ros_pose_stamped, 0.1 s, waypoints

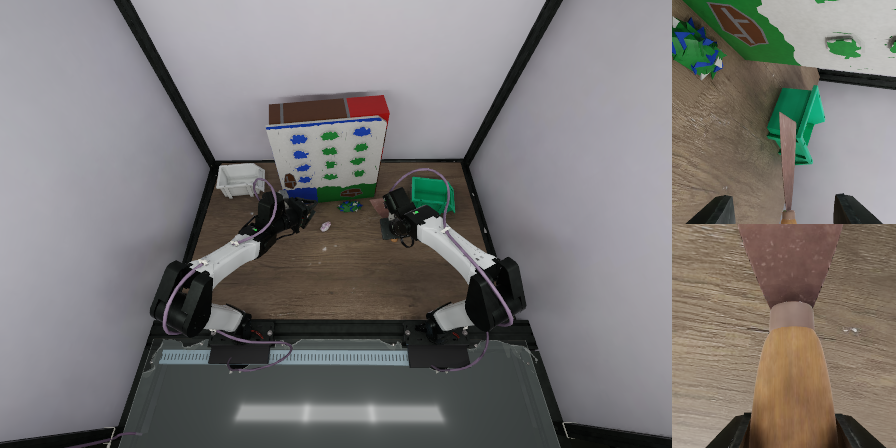R 309 -179 140, 43 6 -90, 14 -99 0, 28. L 360 82 199, 65 -65 -39, 28 -27 92, 36. Camera -168 0 958, 52 1 -85, 0 -100 -1
right_pose: {position: {x: 0.3085, y: -0.1787, z: 0.1401}, orientation: {x: -0.973, y: -0.066, z: -0.220, w: 0.017}}
right_gripper: {position: 0.0283}
left_pose: {position: {x: 0.3600, y: 0.0821, z: 0.1988}, orientation: {x: 0.770, y: 0.321, z: 0.208, w: 0.510}}
left_gripper: {position: 0.0357}

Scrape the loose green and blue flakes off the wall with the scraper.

right_pose: {position: {x: 0.2929, y: -0.1465, z: 0.1468}, orientation: {x: -0.968, y: -0.029, z: -0.250, w: 0.006}}
right_gripper: {position: 0.0000}
left_pose: {position: {x: 0.3604, y: 0.0819, z: 0.1997}, orientation: {x: 0.770, y: 0.320, z: 0.209, w: 0.510}}
left_gripper: {position: 0.0353}
